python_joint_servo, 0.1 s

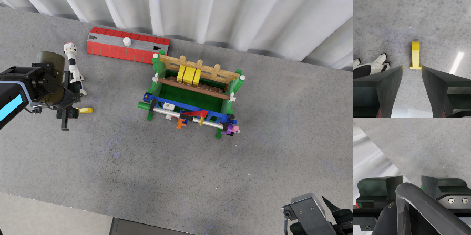R joints -12 60 37 -26 -1 -57, 290 -316 258, 64 -12 -76, -51 66 -54, 34. L joints 9 140 95 -43 0 -93, 443 320 50, 4 0 -100, -98 -19 -4, 28. Camera 311 -16 768, 21 3 -98, 18 -98 1
right.servo_j([-0.207, 1.054, 0.651, -0.455, -0.010, -0.997])
right.gripper.move(0.034)
left.servo_j([0.152, 2.446, 1.663, -0.748, 0.004, -1.616])
left.gripper.move(0.028)

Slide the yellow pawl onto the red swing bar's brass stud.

right.gripper.move(0.035)
left.servo_j([0.149, 2.455, 1.663, -0.762, -0.017, -1.618])
left.gripper.move(0.027)
